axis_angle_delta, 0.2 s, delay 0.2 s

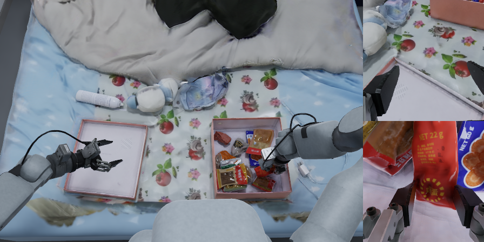R 384 -343 54, 3 -8 -100, 96 27 1, 43. L 399 269 241, 39 -68 -63, -87 -49 -1, 77. Camera 27 32 1365, 40 0 -92, -1 -100 -1

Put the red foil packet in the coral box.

right position: 0.0 0.1 -0.5; rotation: -0.19 0.78 0.59 0.1; gripper: 5.9
left gripper: 7.8
